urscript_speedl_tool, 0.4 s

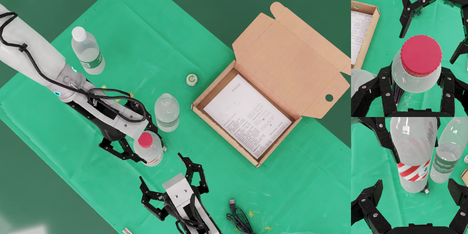R -37 1005 138, -45 53 72, 85 0 53, 98. L -57 977 174, 55 77 -33, -51 0 -86, 60. Camera 1181, 0 97 24, 100 0 0

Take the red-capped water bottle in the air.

speedl(in_tool([0.001, -0.002, 0.025, 0.00, 0.00, 0.00]), a=5) # right
rq_move(26) # right
speedl(in_tool([0.000, 0.000, 0.000, 0.00, 0.00, 0.00]), a=5) # left
rq_move(210) # left
